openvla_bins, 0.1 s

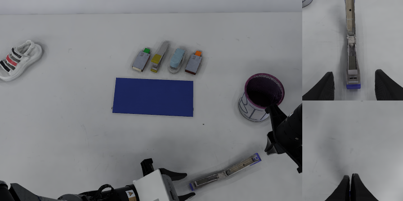R 260 106 827, -16 47 87, 34 85 -40, 0. L 69 186 823, 84 -8 54, 34 85 -40, 37. Camera 868, 0 -44 -90

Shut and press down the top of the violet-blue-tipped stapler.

128 130 132 128 128 128 0 131 128 132 128 128 128 105
